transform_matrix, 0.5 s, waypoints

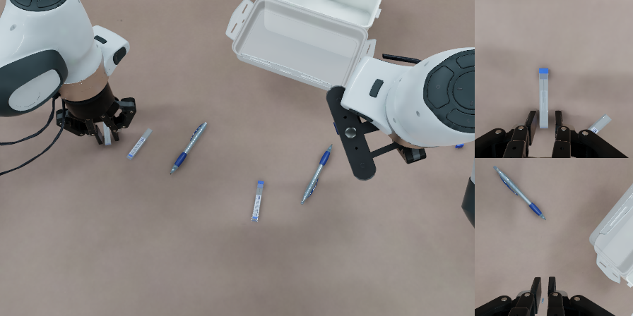R 371 -245 159, 44 -12 -89, 86 34 38, 13. L 418 229 16, -2 -1 -100, 21 -98 0, 26. Camera 0 -3 799, 43 -1 -90, 0 -100 1
right matrix: -0.254 0.863 0.438 0.371 0.934 0.336 -0.121 -0.245 -0.252 0.378 -0.891 0.159; gripper: 0.013
left matrix: 0.977 0.211 -0.020 0.418 0.211 -0.978 -0.007 0.229 -0.021 0.002 -1.000 0.016; gripper: 0.026

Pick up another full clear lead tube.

right matrix: -0.256 0.862 0.438 0.370 0.935 0.336 -0.116 -0.245 -0.247 0.379 -0.892 0.159; gripper: 0.012
left matrix: 0.981 0.193 -0.003 0.422 0.193 -0.981 0.000 0.233 -0.003 -0.001 -1.000 0.012
